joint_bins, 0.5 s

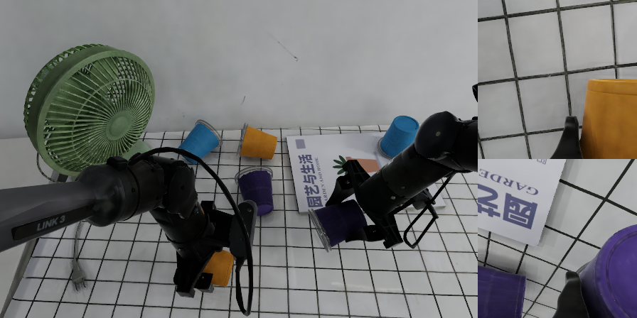R joints 13 105 -63 31 46 64, 331 -125 70, 7 41 -91, -93 -30 -20, 59. L joints -34 101 -59 -13 47 77, 259 96 55, 0 -19 -98, -98 17 -4, 60. Camera 13 37 584, 67 2 -74, 0 -100 -3

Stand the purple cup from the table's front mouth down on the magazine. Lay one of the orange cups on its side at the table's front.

135 147 85 61 134 158 109 102 138 114 132 128 92 108
